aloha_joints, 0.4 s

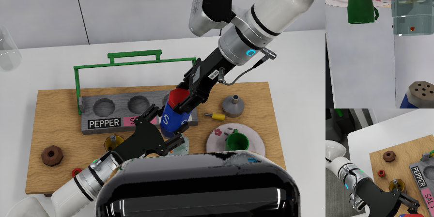R joints 68 70 -125 -73 -67 -75 148, 356 -30 343, -6 54 -84, 96 -20 -19, 47. L joints -14 -111 137 51 -4 62 -199, 345 -12 277, 53 -83 19, 85 53 -1, 48. Camera -26 35 971, 50 -4 -87, -7 -100 0
[-0.252, -1.939, 2.389, 0.884, -0.078, 1.088, -3.479, 0.79, 1.182, 1.221, -2.182, -1.275, -1.164, -1.313, 2.587, 0.77]

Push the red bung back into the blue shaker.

[-0.255, -1.944, 2.388, 0.874, -0.078, 1.095, -3.478, 0.06, 1.172, 1.239, -2.192, -1.282, -1.177, -1.298, 2.589, 0.03]
